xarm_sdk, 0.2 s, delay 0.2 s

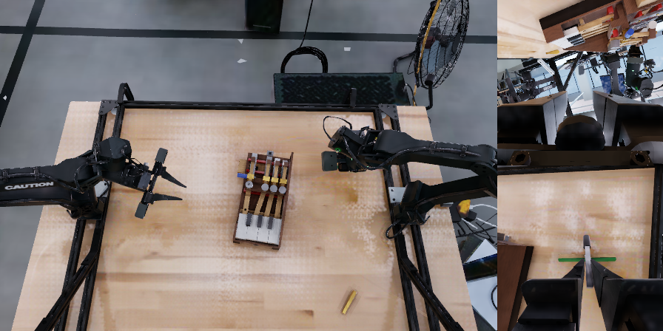R 132 -277 84, 35 10 -93, 9 -99 -7, 8. L 3 181 166, -21 -93 -28, 91 -30 30, 26. Camera -321 20 1040, 42 -1 -91, 1 -100 2
right.set_servo_cartesian([132.4, -277.0, 83.5, -175.4, -20.9, 3.7])
right.set_gripper_position(83)
left.set_servo_cartesian([2.7, 180.6, 166.3, 133.5, 65.7, 27.9])
left.set_gripper_position(281)

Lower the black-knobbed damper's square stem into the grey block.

right.set_servo_cartesian([40.9, -225.5, 113.0, -157.6, -30.4, 10.0])
right.set_gripper_position(0)
left.set_servo_cartesian([-56.4, 128.6, 174.5, 114.6, 68.6, 3.8])
left.set_gripper_position(283)
